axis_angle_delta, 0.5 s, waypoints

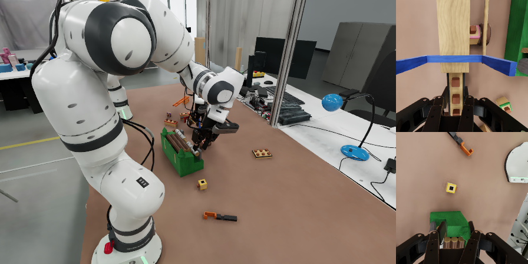R 310 -292 201, -36 10 -93, -91 -26 32, 50. L 453 72 94, -5 4 -100, -99 -15 4, 32. Camera 53 -936 716, 30 79 -53, 93 -36 0

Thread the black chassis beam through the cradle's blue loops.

right position: 0.0 0.0 0.0; gripper: 5.0
left position: -0.1 1.3 -1.9; rotation: -0.18 0.04 0.98 0.4; gripper: 0.0
